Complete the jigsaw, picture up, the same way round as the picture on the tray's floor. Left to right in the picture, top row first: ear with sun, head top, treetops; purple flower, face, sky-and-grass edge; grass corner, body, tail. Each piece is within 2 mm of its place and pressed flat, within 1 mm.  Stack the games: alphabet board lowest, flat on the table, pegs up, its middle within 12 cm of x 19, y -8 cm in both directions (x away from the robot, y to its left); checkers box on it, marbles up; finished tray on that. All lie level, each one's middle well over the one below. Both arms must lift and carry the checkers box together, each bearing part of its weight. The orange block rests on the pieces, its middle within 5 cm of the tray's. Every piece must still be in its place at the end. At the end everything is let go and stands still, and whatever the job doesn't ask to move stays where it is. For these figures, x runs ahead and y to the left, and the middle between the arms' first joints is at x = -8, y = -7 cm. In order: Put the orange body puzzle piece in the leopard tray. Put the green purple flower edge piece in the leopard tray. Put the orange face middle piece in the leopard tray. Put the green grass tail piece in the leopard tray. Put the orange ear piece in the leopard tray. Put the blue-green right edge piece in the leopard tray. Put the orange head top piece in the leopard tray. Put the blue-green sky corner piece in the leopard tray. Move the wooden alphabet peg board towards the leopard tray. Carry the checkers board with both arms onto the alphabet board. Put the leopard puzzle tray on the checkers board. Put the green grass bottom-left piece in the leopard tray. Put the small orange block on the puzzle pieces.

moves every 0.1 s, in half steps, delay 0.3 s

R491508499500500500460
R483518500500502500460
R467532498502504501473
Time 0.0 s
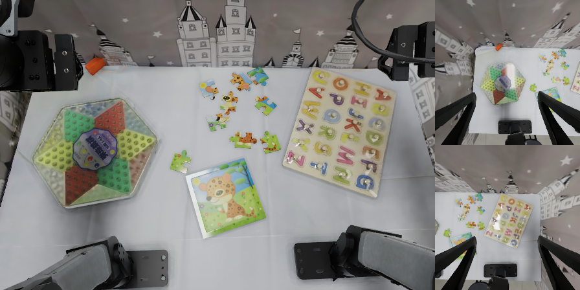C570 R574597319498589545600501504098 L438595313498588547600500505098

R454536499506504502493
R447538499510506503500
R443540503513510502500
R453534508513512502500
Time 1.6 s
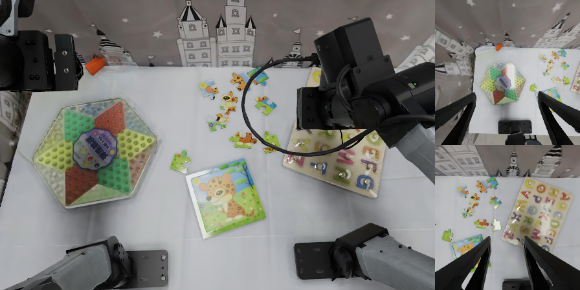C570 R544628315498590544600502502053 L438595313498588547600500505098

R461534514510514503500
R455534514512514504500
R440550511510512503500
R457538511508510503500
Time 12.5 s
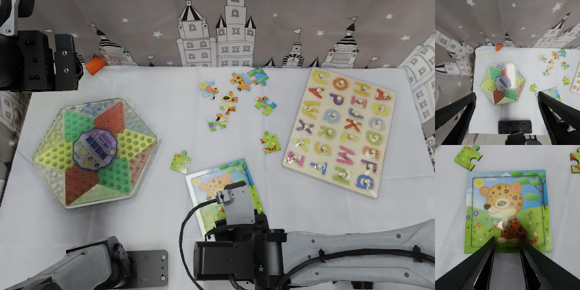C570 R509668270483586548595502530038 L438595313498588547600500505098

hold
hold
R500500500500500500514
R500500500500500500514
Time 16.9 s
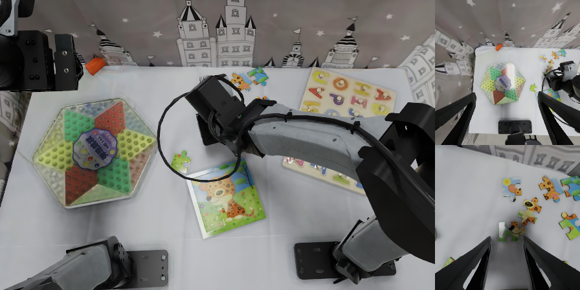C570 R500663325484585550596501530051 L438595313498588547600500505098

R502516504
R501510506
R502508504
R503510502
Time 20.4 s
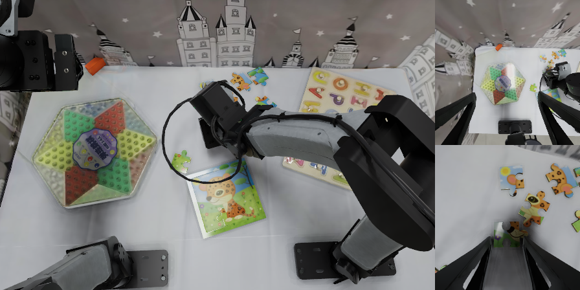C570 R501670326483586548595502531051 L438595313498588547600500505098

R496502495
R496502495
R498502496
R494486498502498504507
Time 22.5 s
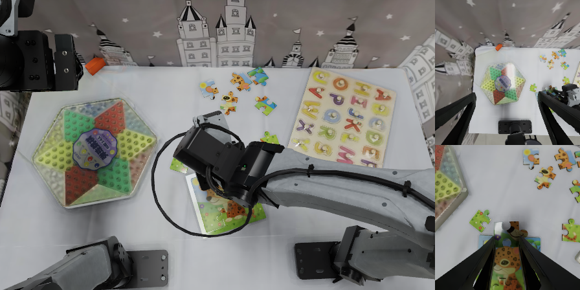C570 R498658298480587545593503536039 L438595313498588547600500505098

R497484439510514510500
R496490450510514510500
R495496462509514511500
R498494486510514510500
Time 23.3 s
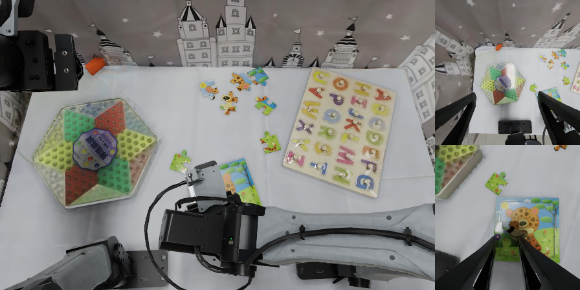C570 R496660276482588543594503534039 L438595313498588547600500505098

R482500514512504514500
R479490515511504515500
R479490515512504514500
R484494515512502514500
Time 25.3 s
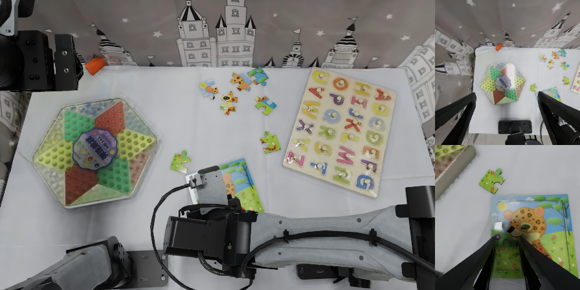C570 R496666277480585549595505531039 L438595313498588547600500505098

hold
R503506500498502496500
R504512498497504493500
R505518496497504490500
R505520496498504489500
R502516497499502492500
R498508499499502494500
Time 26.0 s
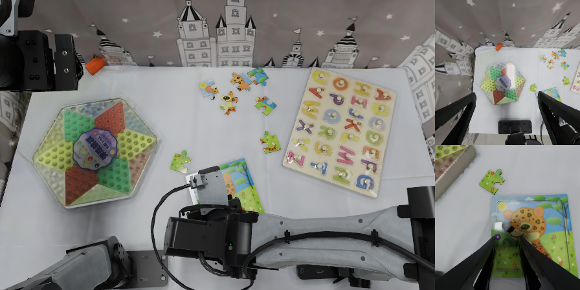C570 R496667277480585549595504531039 L438595313498588547600500505098

R494502501
R494502501
R494502501
R494502501
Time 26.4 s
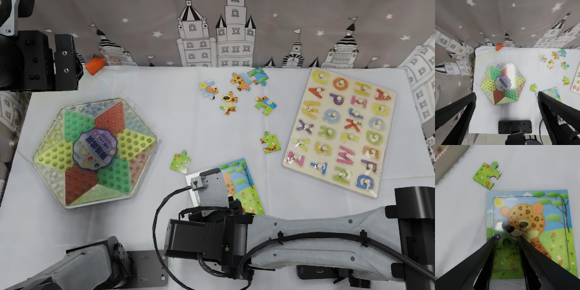C570 R497668276483586549595502530039 L438595313498588547600500505098

R497502500
hold
hold
hold
hold
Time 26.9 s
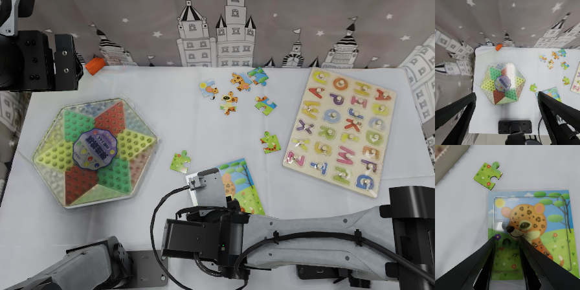C570 R496669277484586549595501530039 L438595313498588547600500505098

hold
hold
R499500502
R499500504
hold
hold
hold
hold
hold
R497500500
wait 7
R500502500500500500514
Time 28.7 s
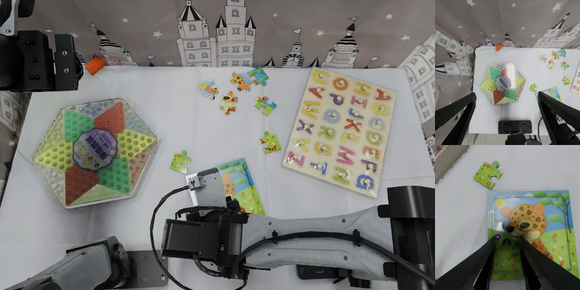C570 R496669277484586549595500530039 L438595313498588547600500505098

R500502500500500500514
R501500498500500500509
hold
hold
hold
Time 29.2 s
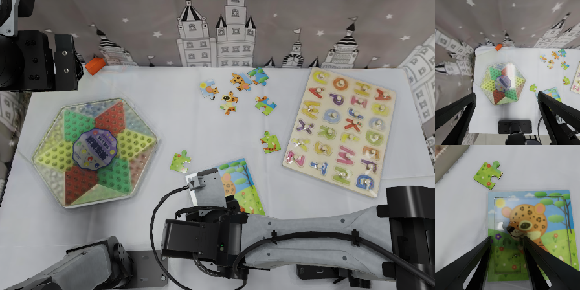C570 R496669277484586549595500530052 L438595313498588547600500505098

R497490500499500504500
R494478501501500508500
R497456500502500518500
R500434500502500528500
R507426507501502523500
R514438515500504510500
R522464545500510497500
R522474568499514494500
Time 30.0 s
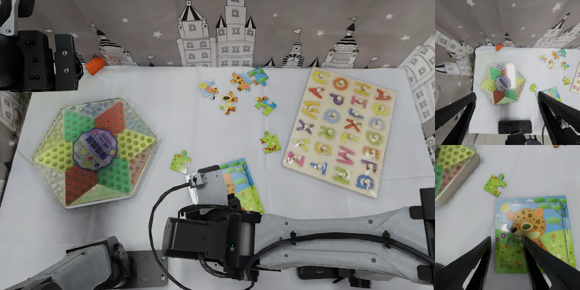C570 R494662277476583549595510530052 L438595313498588547600500505098

R518480560498512496500
R515488558498510496500
R510494561496510495500
R512498575495514496500
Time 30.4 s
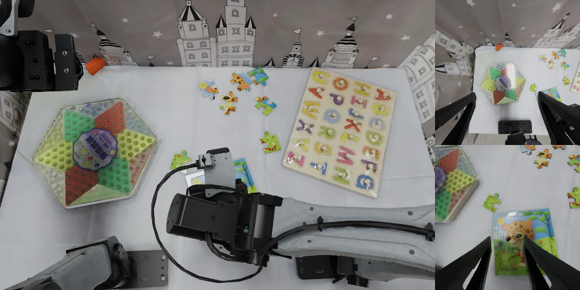C570 R497655285478582553597511522052 L438595313498588547600500505098

R513502581495514496500
R511502577495512496500
R505500578495512496500
R502498583496514499500
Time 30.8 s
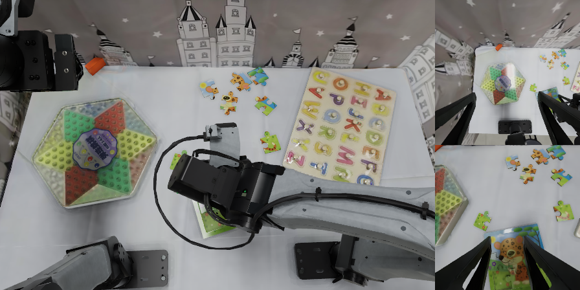C570 R500654297486583554599509513052 L438595313498588547600500505098

R504498584496514499500
R508500582496514499500
R509502580496514499500
R509504580496514499500
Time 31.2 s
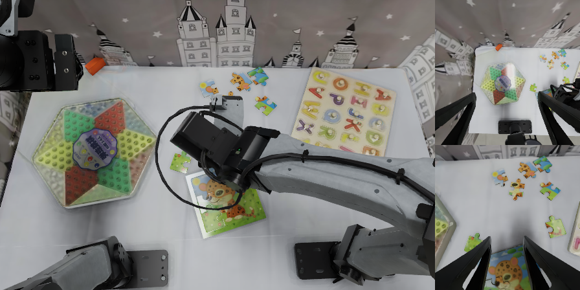C570 R503654311494584555600506502052 L438595313498588547600500505098

R511504580494514498500
R511518574494514498500
R509528563494512498500
R508536550494510498500
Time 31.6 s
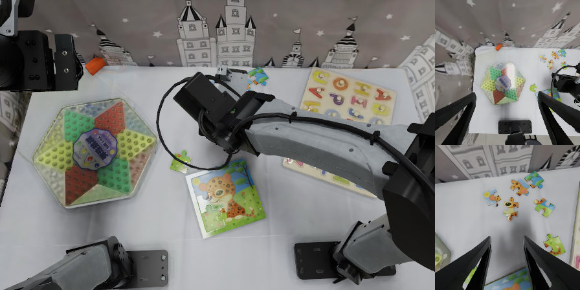C570 R505654326501584555599505491052 L438595313498588547600500505098

R502528531494504501500
R498526520
R492524514499500504500
R491530513
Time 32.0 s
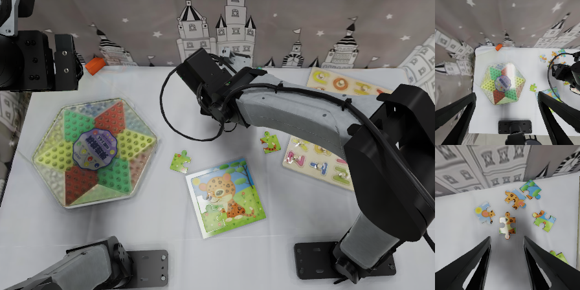C570 R507658336508585553598502483052 L438595313498588547600500505098

R495534511
R497530508
R498520506
R500522500
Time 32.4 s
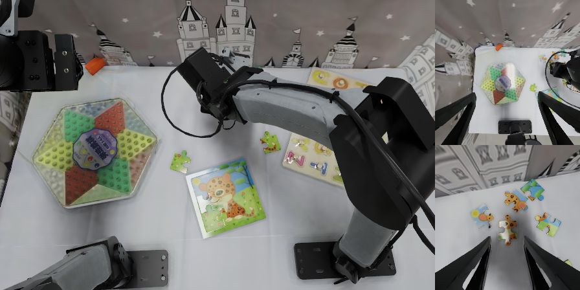C570 R507661338508585553598501482052 L438595313498588547600500505098

R501528498
R504534495
R505536494
R505530494
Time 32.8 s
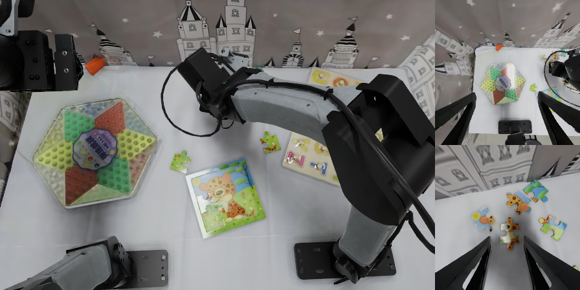C570 R506662340507584554598503482052 L438595313498588547600500505098

R504522495
R504518495
R504518495
R505520494
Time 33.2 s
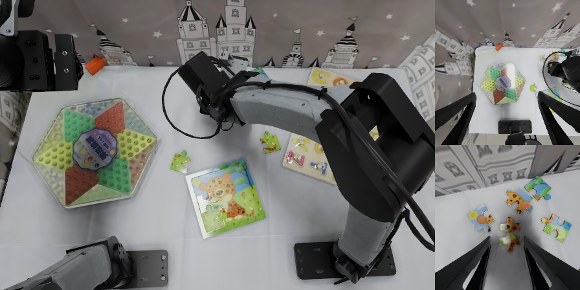C570 R506665340508584554598503482052 L438595313498588547600500505098

R505516494
R501512496
R498504499
hold
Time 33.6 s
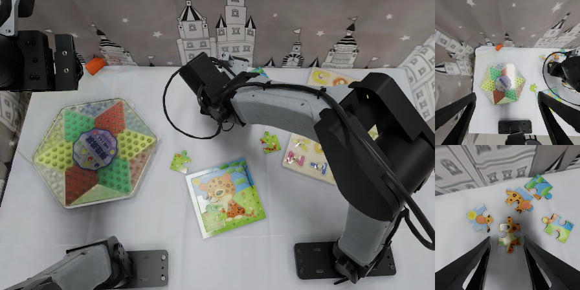C570 R507666340507585553598503482052 L438595313498588547600500505098

hold
hold
hold
R503504500498502499500
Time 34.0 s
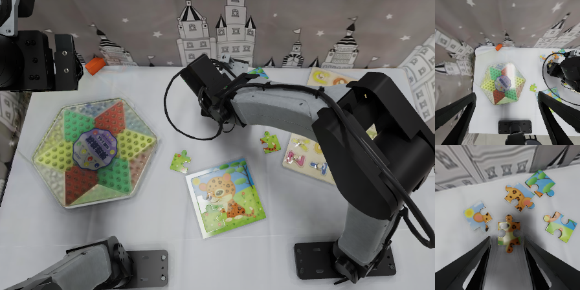C570 R507667339507585552598503482052 L438595313498588547600500505098

R504510498
R504512498
R504512498497502498500
R505512496
R505512496
R502510497497502498500
R502508497
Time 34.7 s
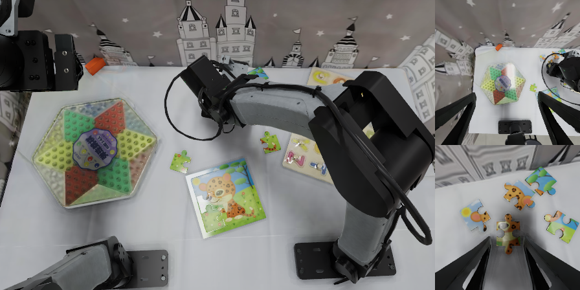C570 R507669339508586551598502482052 L438595313498588547600500505098

R501506498
hold
hold
hold
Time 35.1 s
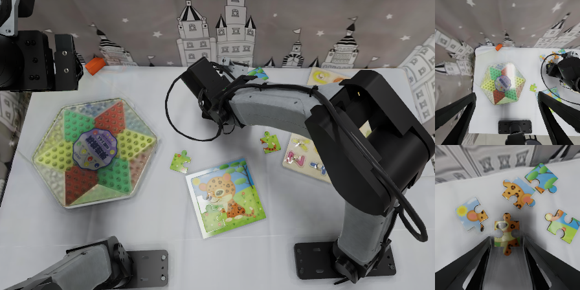C570 R508670339508586550598501482052 L438595313498588547600500505098

hold
hold
hold
hold
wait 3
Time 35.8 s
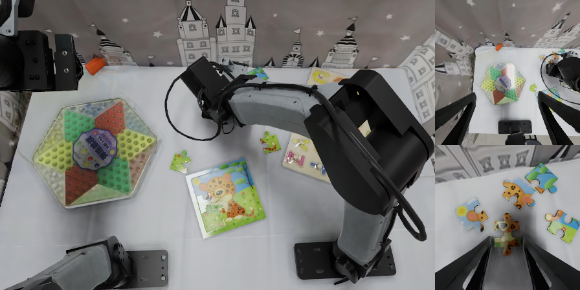C570 R508670339509586550598501482052 L438595313498588547600500505098

hold
hold
hold
hold
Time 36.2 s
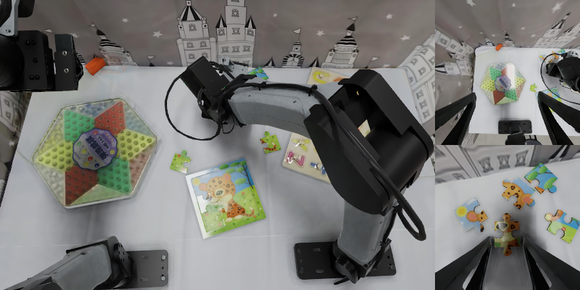C570 R508670339509586550598501481052 L438595313498588547600500505098

hold
hold
R501502498500498500483
R501502498500498500483
R500502497500498500490
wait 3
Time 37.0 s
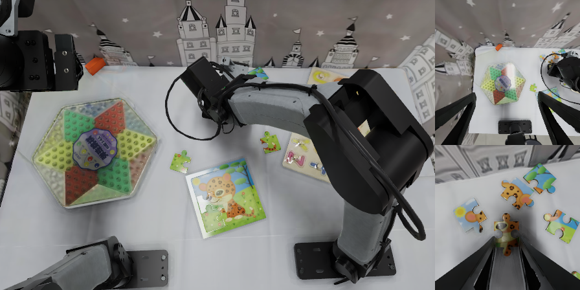C570 R508670339510586550598500481038 L438595313498588547600500505098

R496484502502500504507
R494468505507500507500
R495450504510500510500
R497434500512500514500
R496414495511498513500
R492398497512498511500
R490400473511492508500
R489410450511486505500
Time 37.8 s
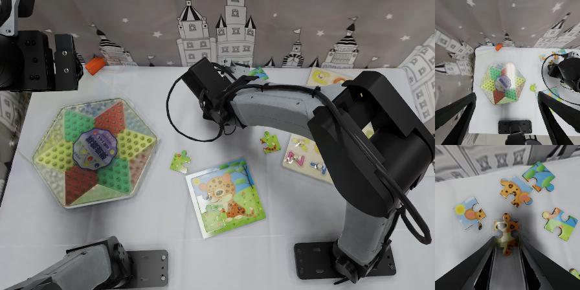C570 R508669338508586550598502482038 L438595313498588547600500505098

R490426453509486504500
R493446438508482503500
R495462432506482502500
R496468420506478502500
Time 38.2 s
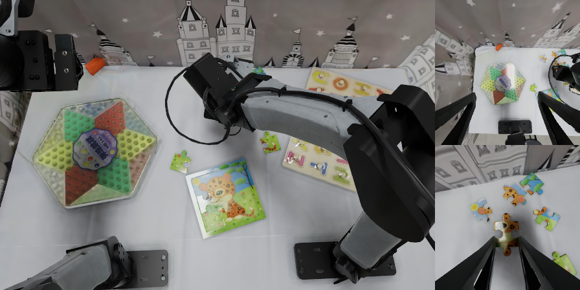C570 R508660333503586552599505485038 L438595313498588547600500505098

R490462419508476503500
R490460421508476506500
R492462423508478506500
R493466421506478505500
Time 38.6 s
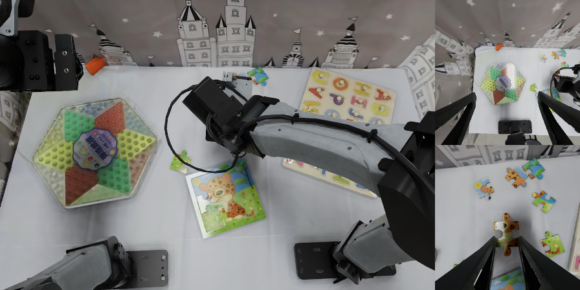C570 R508659320499586550600504495038 L438595313498588547600500505098

R492468418506478505500
R494470419506480505500
R497472419506480505500
R499474420506482505500
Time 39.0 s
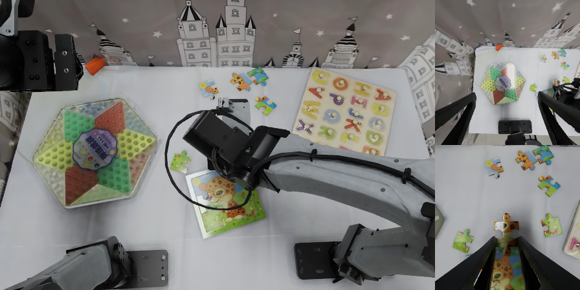C570 R506657306492587550600504509038 L438595313498588547600500505098

R501476424506484505500
R500488431509486504500
R502496442509490504500
R503502455509494504500
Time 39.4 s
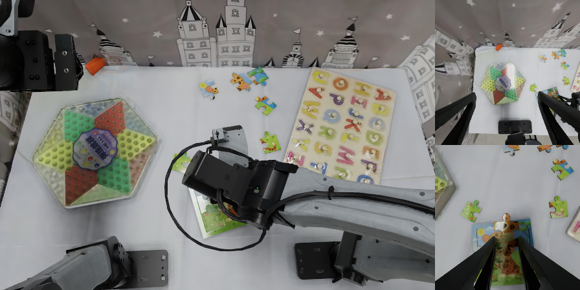C570 R505657291485587547597504523038 L438595313498588547600500505098

R500490480510500507500
R496492499510502510500
R495496511512504511500
R495502511512504511500
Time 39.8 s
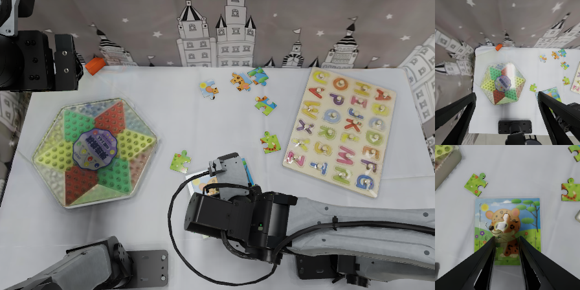C570 R506661279483588544595502532038 L438595313498588547600500505098

R490500510510504510500
R486498512510502510500
R485496511511502508500
R487496511511502508500
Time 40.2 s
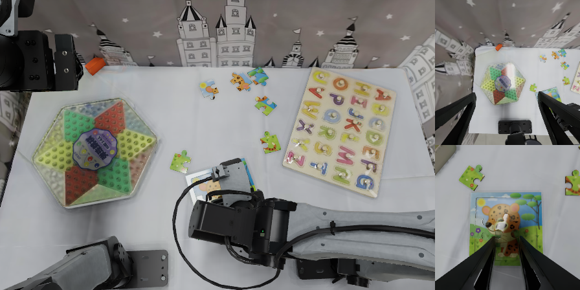C570 R507664279483588544595502532038 L438595313498588547600500505098

R487498511511502508500
R489494512511502508500
R489488512511502508500
R489482512510502510500
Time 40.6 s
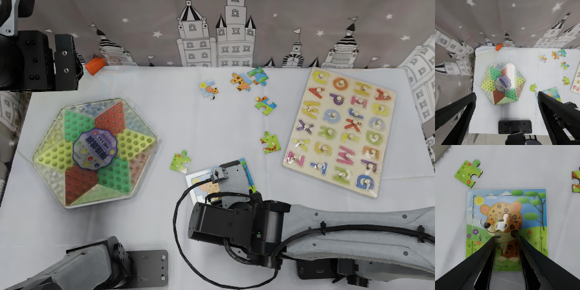C570 R507667278483588544595502532038 L438595313498588547600500505098

R489480512511502508500
R492480511510502507500
R492480511510502507500
R490480510510502507500
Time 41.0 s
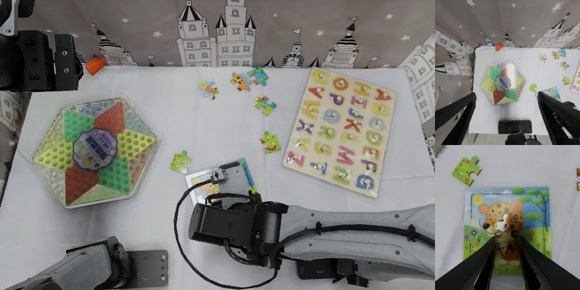C570 R506669279482588544595503532038 L438595313498588547600500505098

R493482507507502507500
R492486504504502505500
R496492502
R497496500
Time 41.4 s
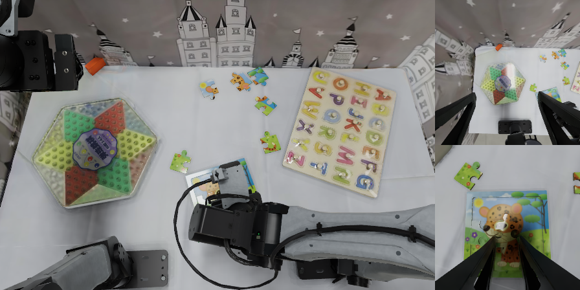C570 R506668279481586547595503532038 L438595313498588547600500505098

hold
hold
hold
hold
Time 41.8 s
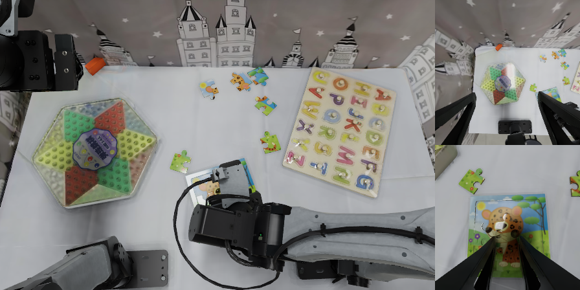C570 R506666280480585549595504531038 L438595313498588547600500505098

hold
hold
hold
hold
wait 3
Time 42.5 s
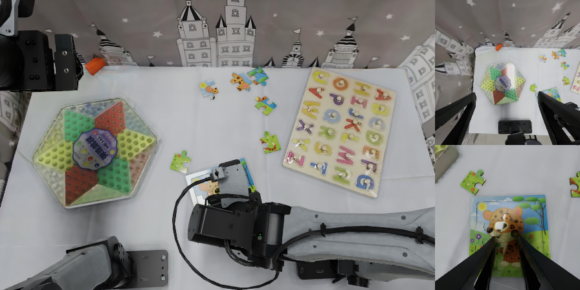C570 R505666280480585549595504531038 L438595313498588547600500505098

R501506498500498497500
R502512497499498494500
R505518496499500492500
R505520496497500490500
R505518496499500492500
R504512498
R504510498
R503508500
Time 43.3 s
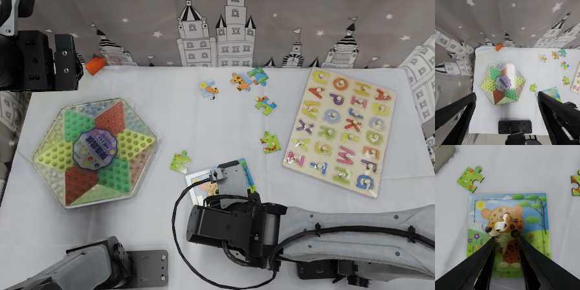C570 R505667280482586548595502531038 L438595313498588547600500505098

R504510501
R503508500
R503504500
hold
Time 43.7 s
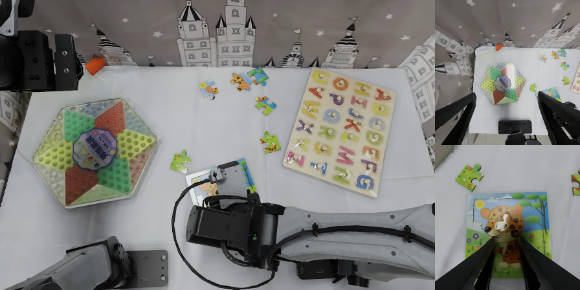C570 R506668280483586548595502531038 L438595313498588547600500505098

hold
hold
R500500500500500500514
R500500500500500500514
R500500500500500500509
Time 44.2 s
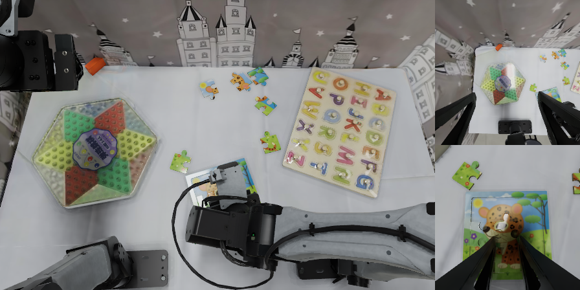C570 R506668280484586548595501531038 L438595313498588547600500505098

hold
hold
hold
R503502502
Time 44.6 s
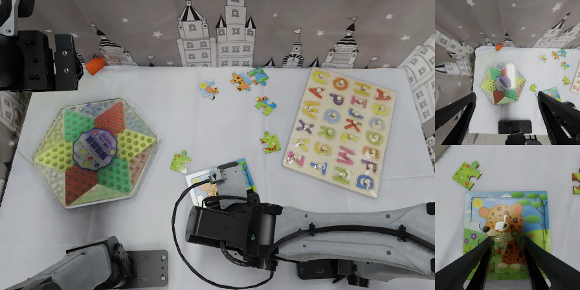C570 R506669280484586548595500531051 L438595313498588547600500505098

R506504505500502497500
R508504503
R508504503
R506502502
R505502504
R505502504
R505502504
R504502501
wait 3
R502500501500500500488
R500500500500500500488
R500500500500500500493
hold
hold
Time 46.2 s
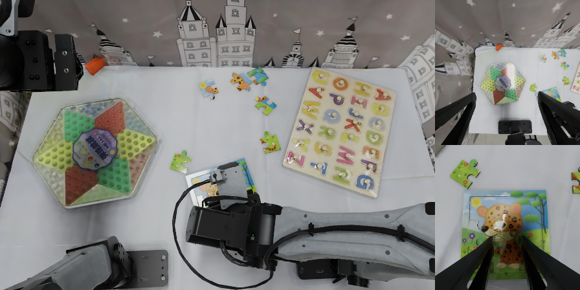C570 R506669279485586548595500531043 L438595313498588547600500505098

hold
R496490499499500504500
R492480501501500508500
R494456501504500522500
R497432500505500534500
R504426505503500530514
